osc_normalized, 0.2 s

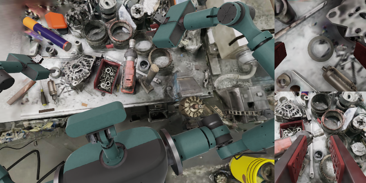R 673 -263 365, 47 44 -77, 68 -73 0, 24. L 776 218 114, 26 -33 -91, -78 -62 0, 76. Base. Head 0 51. Camera 362 -73 932, 18 -11 -98, -32 -95 5

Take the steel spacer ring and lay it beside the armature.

[0.000, 0.000, 0.000, 0.000, 0.000, 0.000, 0.43, 0.005, -0.007, 0.048, -0.007, -0.013, -0.002, -0.78, 0.000, 0.000, 0.000, 0.000, 0.000]
